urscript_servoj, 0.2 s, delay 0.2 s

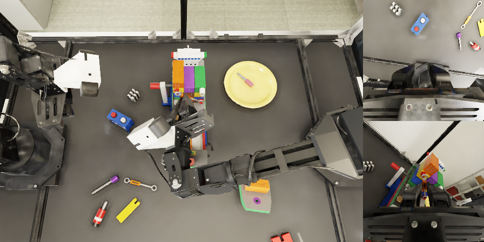R joints 13 36 -9 -72 96 73, 99 5 194, 97 -2 -23, 14 -72 68, 9. L joints 21 -28 36 1 82 11, 79 276 198, 1 0 -100, -98 -18 -1, 27. Camera -119 9 684, 32 0 -95, -1 -100 -1
servoj([0.2237, 0.6280, -0.1621, -1.2642, 1.6833, 1.2785]) # right
rq_move(218) # right
servoj([0.3583, -0.4829, 0.6229, 0.0146, 1.4372, 0.1871]) # left
rq_move(146) # left

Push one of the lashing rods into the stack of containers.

servoj([0.2146, 0.6455, -0.2004, -1.2411, 1.6998, 1.2330]) # right
rq_move(255) # right
rq_move(148) # left
